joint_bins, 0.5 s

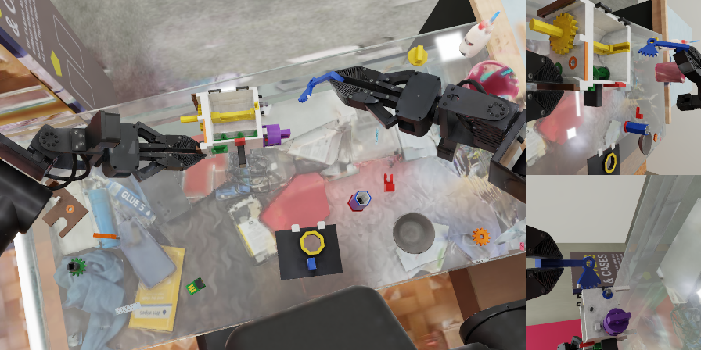R joints 34 -87 -18 -130 107 -8 -8, 449 -177 152, 60 70 -37, -75 66 4, 10. L joints -68 60 -86 -95 48 -3 -56, 411 84 63, -12 -86 -50, -99 14 0, 7. Camera 167 23 961, 20 -5 -98, -24 -97 0

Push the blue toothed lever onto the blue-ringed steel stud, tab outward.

143 77 129 130 168 148 141 0 128 128 128 128 128 128 128 0
